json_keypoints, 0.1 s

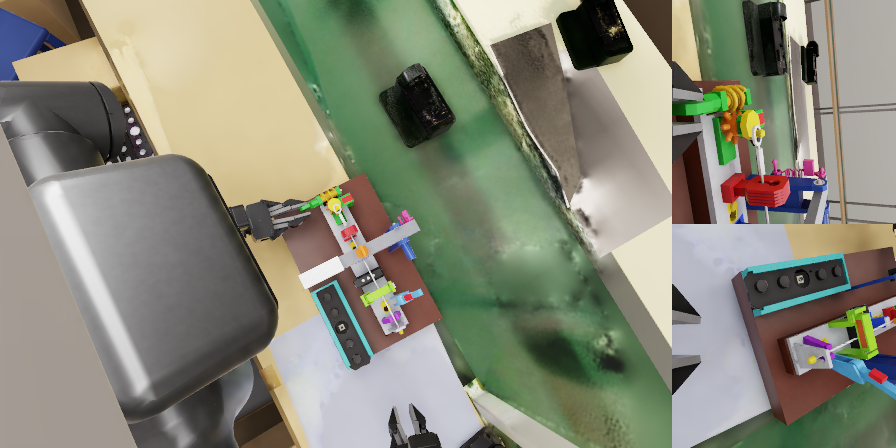R 199 -328 149, 20 55 -81, 94 -34 0, 25. L 215 134 92, 96 -16 -22, -18 -98 -6, 17. Camera 192 -67 973, 8 16 -98, 88 -48 0
{"right": {"points": [175.1, -394.5, 246.7, 178.1, -320.7, 149.5, 220.0, -335.9, 149.5]}, "left": {"points": [99.6, 154.2, 118.5, 211.5, 116.3, 90.7, 218.3, 152.6, 93.1]}}

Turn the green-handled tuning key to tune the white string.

{"right": {"points": [175.3, -394.5, 246.8, 178.4, -320.8, 149.7, 220.2, -335.8, 149.7]}, "left": {"points": [100.3, 156.9, 119.8, 211.4, 122.0, 86.1, 220.2, 152.6, 101.9]}}
